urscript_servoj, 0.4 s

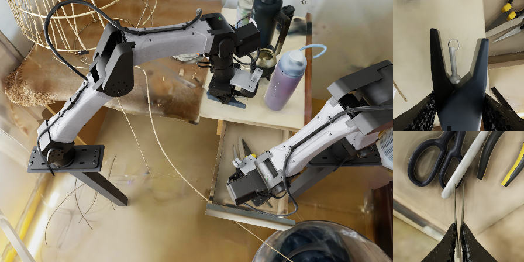R joints 113 109 46 -31 0 78, -94 -170 -57, 4 -8 -100, 56 -83 9, 9. L joints -67 143 130 -69 7 44, 182 -81 55, -6 -17 -98, -93 37 0, 51. Camera -280 5 748, 44 1 -90, -1 -100 -2
servoj([1.9642, 1.9072, 0.7989, -0.5447, 0.0022, 1.3632]) # right
rq_move(231) # right
servoj([-1.1705, 2.4876, 2.2673, -1.2125, 0.1271, 0.7627]) # left
rq_move(117) # left

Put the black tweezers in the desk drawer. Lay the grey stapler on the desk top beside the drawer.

servoj([1.9751, 1.9688, 0.7617, -0.4783, -0.0301, 1.3764]) # right
rq_move(255) # right
servoj([-1.1701, 2.5379, 2.2415, -1.1318, 0.0963, 0.7474]) # left
rq_move(229) # left
